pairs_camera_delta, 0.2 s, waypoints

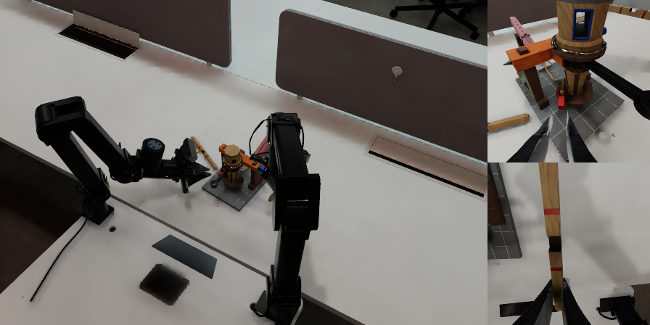R 91 74 1264, 0 66 75, 80 45 -40, 9. L -113 29 1396, 91 7 41, 24 72 -66, 18. Camera 1125, 0 -67 -74

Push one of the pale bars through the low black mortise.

R: position x=-25 y=+4 z=-34 rotation rx=-0.7 ry=-9.8 rz=-11.3 grip=-9 | L: position x=+0 y=+0 z=+0 rotation rx=+0.0 ry=-0.1 rz=+0.0 grip=+1
